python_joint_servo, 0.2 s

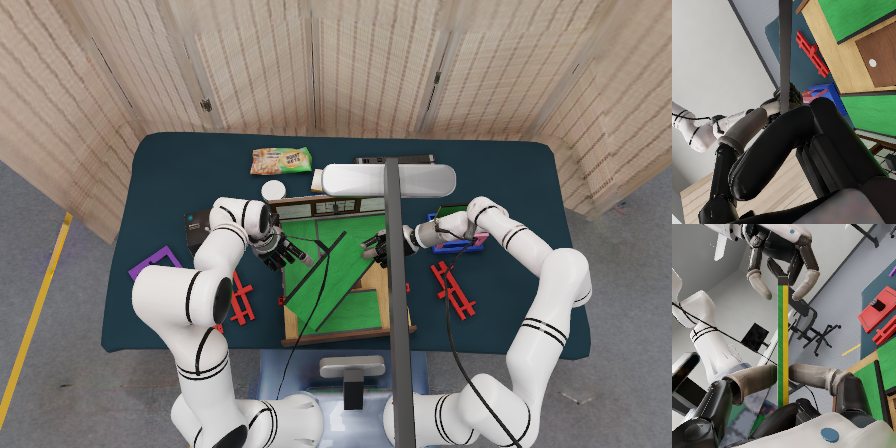R joints 62 -68 32 -65 -21 -52 38, 361 -39 246, -49 87 6, 46 31 -83, 7, tips 14 97 111, 5 111 147, -8 77 94, -25 82 77, -43 75 77. L joints -127 -47 37 -90 2 -44 -51, 337 89 284, -10 -91 -41, 46 32 -83, 30, tips 20 94 119, 44 119 142, 34 76 79, 51 74 70, 61 80 51. Camera 15 45 1238, 40 -2 -92, -3 -100 1
right.servo_j([1.077, -1.195, 0.565, -1.132, -0.367, -0.915, 0.658])
right.gripper.move(0.007)
right.move_thumb(0.014, 0.097, 0.111)
right.move_index(0.005, 0.111, 0.147)
right.move_middle(-0.008, 0.077, 0.094)
right.move_ring(-0.025, 0.082, 0.077)
right.move_little(-0.043, 0.075, 0.077)
left.servo_j([-2.221, -0.818, 0.650, -1.564, 0.034, -0.769, -0.892])
left.gripper.move(0.030)
left.move_thumb(0.020, 0.094, 0.119)
left.move_index(0.044, 0.119, 0.142)
left.move_middle(0.034, 0.076, 0.079)
left.move_ring(0.051, 0.074, 0.070)
left.move_little(0.061, 0.080, 0.051)

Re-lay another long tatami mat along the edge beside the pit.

right.servo_j([1.079, -1.196, 0.574, -1.134, -0.365, -0.912, 0.651])
right.gripper.move(0.000)
left.gripper.move(0.028)
